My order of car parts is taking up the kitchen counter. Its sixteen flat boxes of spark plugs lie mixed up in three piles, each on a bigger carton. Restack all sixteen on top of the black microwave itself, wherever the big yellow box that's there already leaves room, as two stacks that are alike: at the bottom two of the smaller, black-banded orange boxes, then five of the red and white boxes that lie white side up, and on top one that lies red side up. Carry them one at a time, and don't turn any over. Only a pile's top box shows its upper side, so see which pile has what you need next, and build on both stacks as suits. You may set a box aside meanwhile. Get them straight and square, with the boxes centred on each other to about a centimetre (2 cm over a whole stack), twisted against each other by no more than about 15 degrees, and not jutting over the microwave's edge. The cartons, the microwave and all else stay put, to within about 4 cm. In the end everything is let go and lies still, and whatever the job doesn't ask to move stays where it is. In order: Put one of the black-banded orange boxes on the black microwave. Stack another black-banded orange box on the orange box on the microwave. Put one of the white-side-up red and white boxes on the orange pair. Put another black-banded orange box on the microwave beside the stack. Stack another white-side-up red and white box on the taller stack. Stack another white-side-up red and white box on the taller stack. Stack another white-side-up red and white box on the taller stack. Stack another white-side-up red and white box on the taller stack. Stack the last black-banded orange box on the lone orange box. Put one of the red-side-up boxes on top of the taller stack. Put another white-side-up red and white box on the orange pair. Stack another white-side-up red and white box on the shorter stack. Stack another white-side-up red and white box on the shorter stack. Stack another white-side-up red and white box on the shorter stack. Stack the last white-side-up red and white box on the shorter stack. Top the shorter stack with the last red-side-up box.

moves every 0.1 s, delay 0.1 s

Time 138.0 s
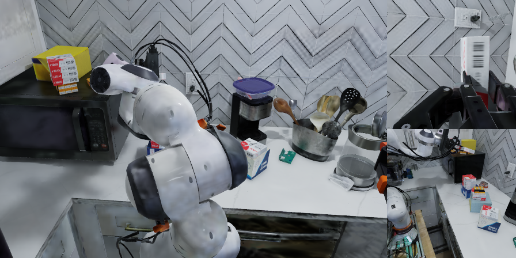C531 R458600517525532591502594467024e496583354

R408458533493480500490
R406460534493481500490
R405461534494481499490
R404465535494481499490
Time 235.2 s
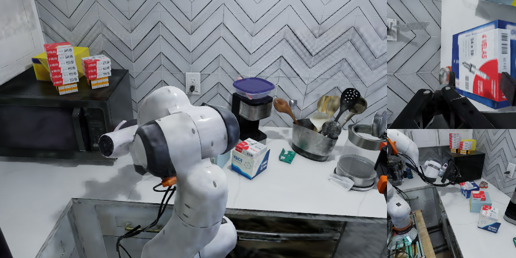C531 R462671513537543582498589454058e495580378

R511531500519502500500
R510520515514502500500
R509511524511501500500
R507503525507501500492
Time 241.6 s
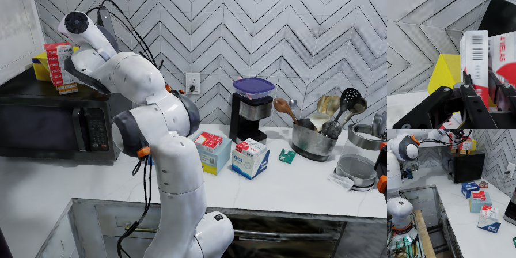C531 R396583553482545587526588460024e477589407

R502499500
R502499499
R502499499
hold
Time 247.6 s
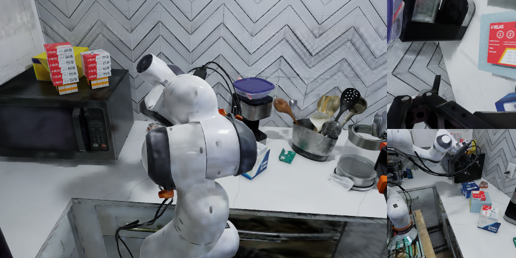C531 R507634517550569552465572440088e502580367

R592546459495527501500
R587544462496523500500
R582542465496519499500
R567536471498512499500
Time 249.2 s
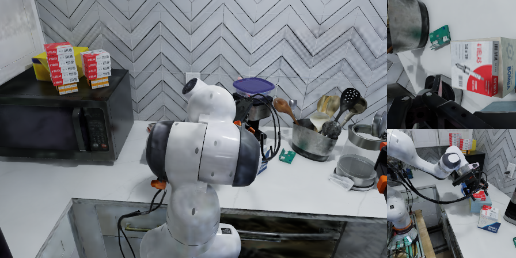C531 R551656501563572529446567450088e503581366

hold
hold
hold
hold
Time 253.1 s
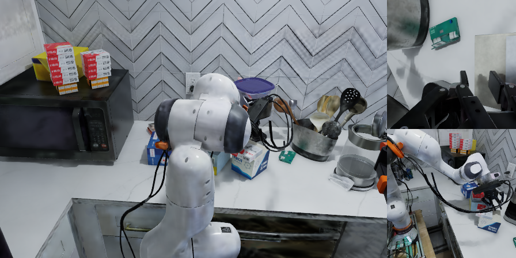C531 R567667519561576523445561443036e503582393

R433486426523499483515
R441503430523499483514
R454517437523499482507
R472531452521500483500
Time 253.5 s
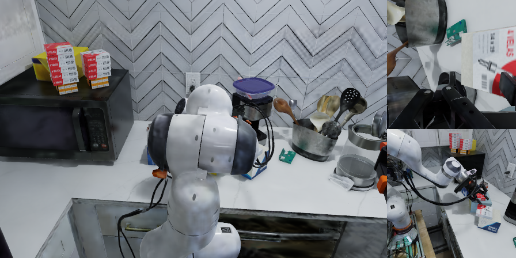C531 R550663505574555539461582459057e503580373

R484540466519500484500
R498540482515500487500
R508538494513500489500
R516527505509501492500
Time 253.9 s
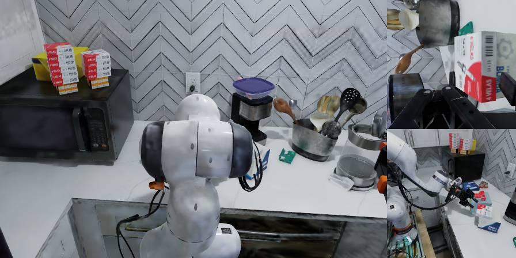C531 R544672497582533548477594476057e500580370

R521518512506501494500
R519510514503501497492
R517505514502501499492
R512503509501501500460
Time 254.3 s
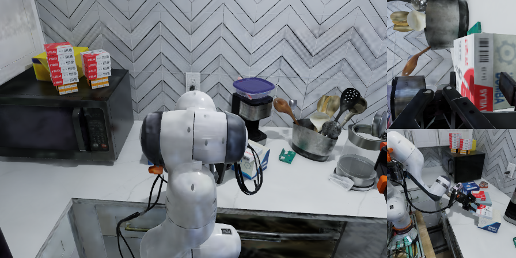C531 R549676500584523550483597483052e499580379

R509504504500500501460
R505503499499500501460
R504501497499500501462
R503497495499500501472
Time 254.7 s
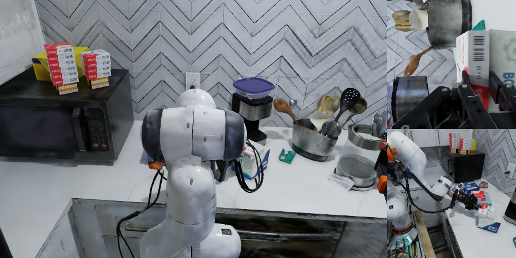C531 R550675503584522550484597483026e499580382

R502493494499500501474
R501482493499500501474
R500472492499500501474
R498460490
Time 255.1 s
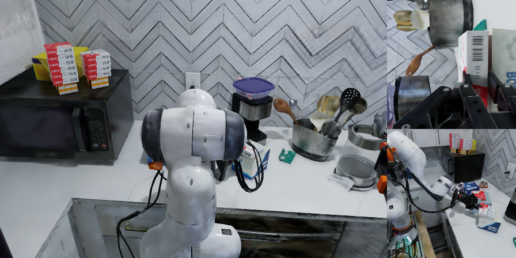C531 R550674503584521550484598484025e499580381

R497454487
R496465488498500502490
R496478489498499503490
R497492490497499503490
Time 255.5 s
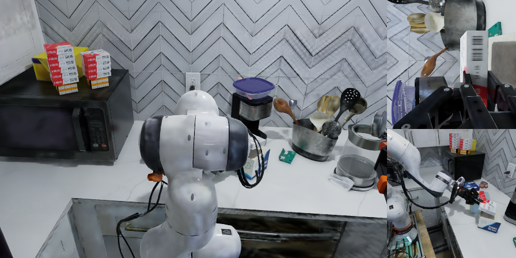C531 R550662502585520549485598486024e499580373

R497500491497499502490
R498503491497499502490
R498503491497499502490
R499502491497500502490
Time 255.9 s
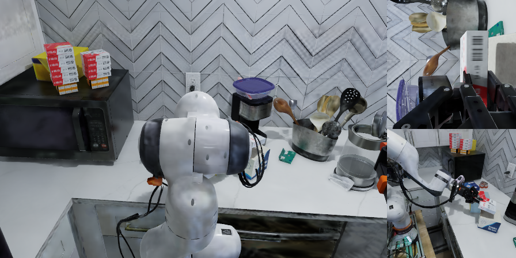C531 R550661502584522549484598485024e499580370

R500499493
R500498495
R500498498
hold
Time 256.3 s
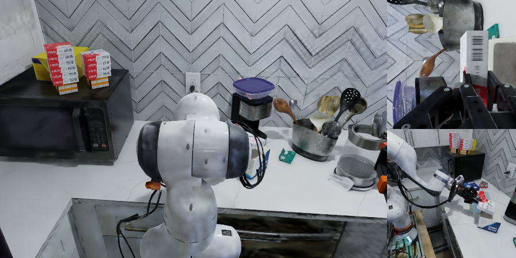C531 R550661500584524549483597483024e499580368

hold
R500502501
R500502502
R488487505499496500490
R477472509499491500490
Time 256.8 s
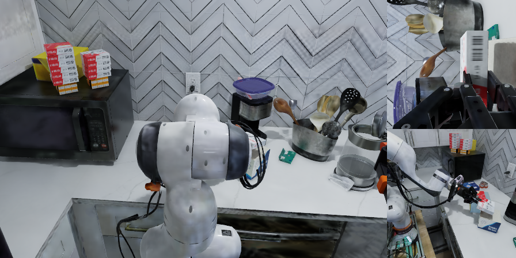C531 R549661500584524549483597482024e499580367

R458451514498486500490
R445435516498482500490
R435428517497480500490
R429428517497478499490
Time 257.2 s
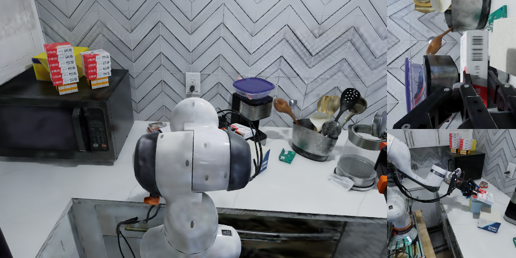C531 R538649504576526559485596477024e498582359

R427432517497478499490
R426436518497478500490
R426440520496479500490
R425442523496479500490
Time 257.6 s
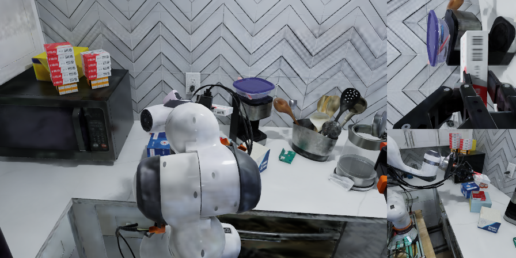C531 R516629508561528574491595471024e501585348

R424444525495479500490
R423446527495479500490
R421447529495479500490
R420449531495479500490
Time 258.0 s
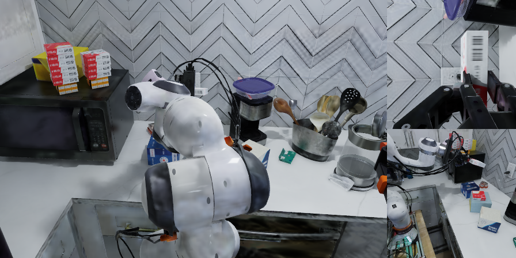C531 R493611512543531585498594466024e504585347

R419452535495479500490
R418455537494479500490
R416457540494479500490
R415458542494479500490
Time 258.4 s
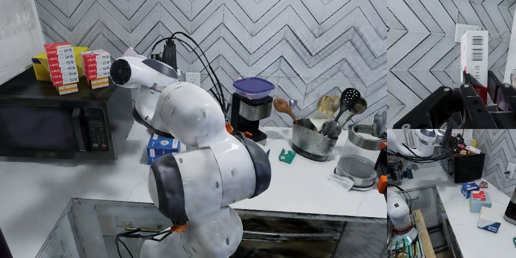C531 R470595517523535591506593463024e506583354

R414460545494479500490
R413461547494479500490
R411464549494479499490
R408467551495479499490
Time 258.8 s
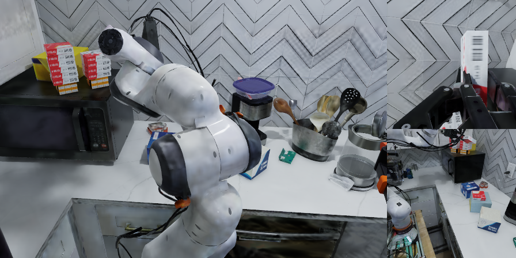C531 R446581524502539592515591461024e504581367

R405472554495479499490
R403476556496479499490
R407485559497484499490
R410492561498489499490
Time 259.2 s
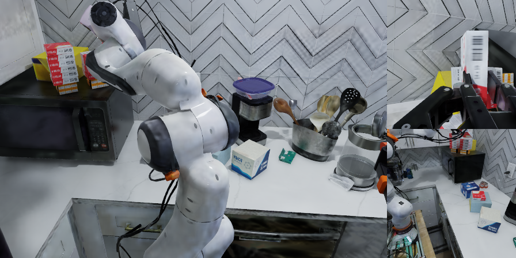C531 R422572534481544588523589460024e495581384

R424503557499494498490
R436511551499498498490
R456521538
R470526526498501498490
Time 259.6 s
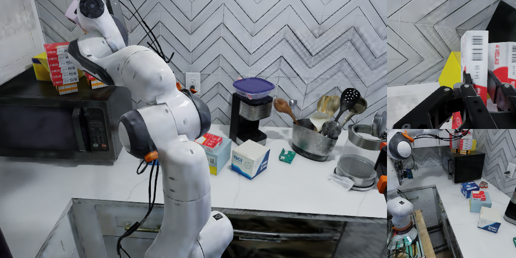C531 R403571547474544586527589463024e482585400

R481522516498502499490
R487514509
R490508506
R490507506
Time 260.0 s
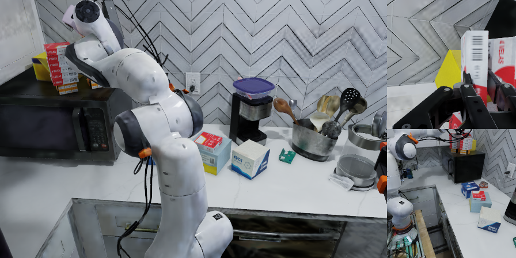C531 R399575551474545586528588462024e479587405

R490508506
R490509506
R491509506
R494506505
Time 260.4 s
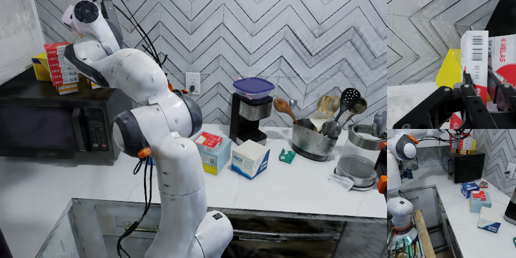C531 R398576551474545586527588462024e478588405

R498503503
R502500502
R503499500
R503499499
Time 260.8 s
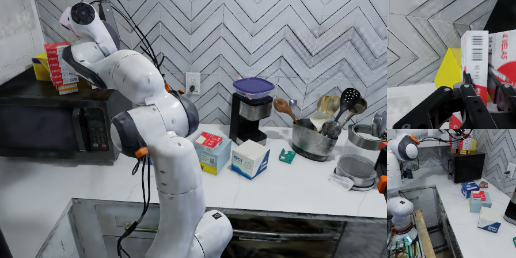C531 R396577553476545586527588461024e476589407

R502500498
R501501498
R501501498
R501501498
R500504499
R500507499
R500508499
R500508499
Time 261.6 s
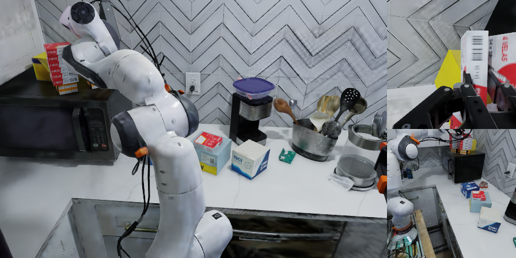C531 R397577553476545586527588461024e476589407

R501507497500500500540
R502505494500500500540
R505504489500499500540
R509504483500499500540
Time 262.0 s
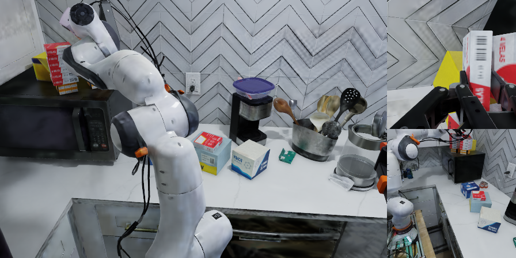C531 R397578553477545586527588461036e476589407

R519505483499499500533
R528507485499499501524
R523507491500498501516
R514509495500498501507
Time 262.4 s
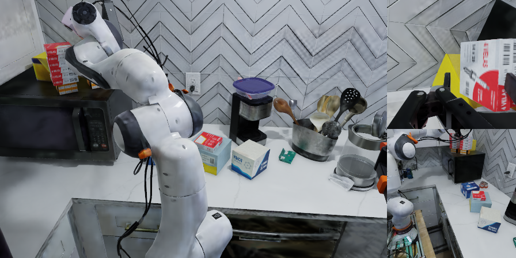C531 R401577551478545586526588461071e479587404

R501511504
R491511512500497500500
R488510516500497500500
R486507519500497500500
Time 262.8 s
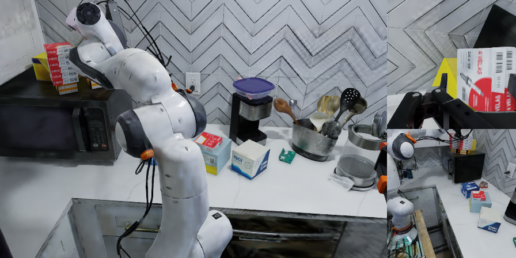C531 R403577551479546586526588460074e480586403

R488505517500497500500
R492504513
R495504510
R497503507
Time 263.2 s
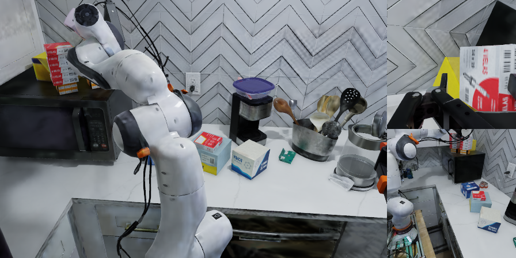C531 R401578554478545587526588460074e478588406

R497503506
R497504505
R497504504
R497503503
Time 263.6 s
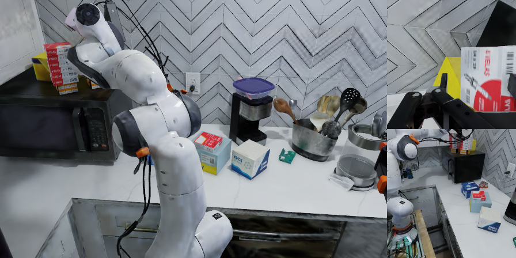C531 R401578555478546586527588460074e477588407

R497502502
R498500500
hold
hold
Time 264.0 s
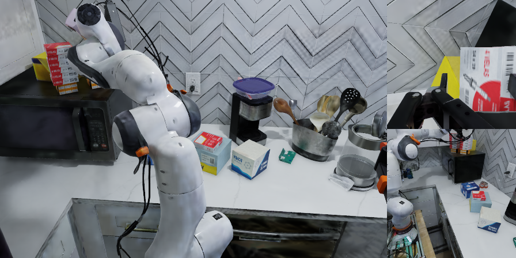C531 R401579555477546586528588460074e477589407

R503499493
R508497487
R517489472500500501514
R527482458500500501514
R540497455498505500512
